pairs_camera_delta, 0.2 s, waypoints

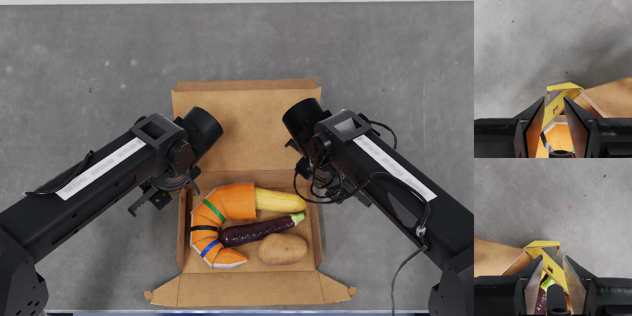R 165 46 822, 19 28 94, 72 61 -32, 24. L -124 52 821, -16 27 95, 70 -65 30, 24. Camera 848, -1 -46 -89

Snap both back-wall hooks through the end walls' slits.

R: position x=+1 y=-19 z=-25 rotation rx=+0.4 ry=-6.2 rz=-15.8 grip=+29 | L: position x=-3 y=-18 z=-26 rotation rx=+0.0 ry=+5.7 rz=+15.6 grip=+29
